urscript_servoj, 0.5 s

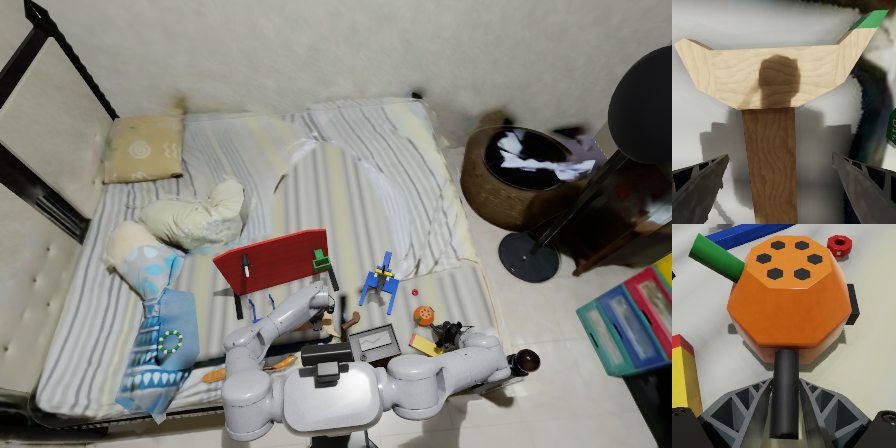R joints -62 -27 -17 -47 82 -35 29, 282 -456 34, 57 36 -74, 53 -85 0, 16. L joints 50 -72 -16 -71 27 53 -67, 359 58 70, -2 6 -100, -100 -4 1, 67. Camera -106 -20 1524, 55 -4 -84, -10 -99 -2
servoj([-1.0900, -0.4699, -0.2924, -0.8126, 1.4318, -0.6175, 0.5014]) # right
rq_move(205) # right
servoj([0.8743, -1.2643, -0.2766, -1.2322, 0.4787, 0.9271, -1.1745]) # left
rq_move(49) # left

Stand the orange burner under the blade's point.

servoj([-1.0906, -0.4710, -0.2921, -0.8099, 1.4332, -0.6185, 0.5041]) # right
rq_move(255) # right
servoj([0.8810, -1.3054, -0.2988, -1.1802, 0.5209, 0.9504, -1.1726]) # left
rq_move(46) # left
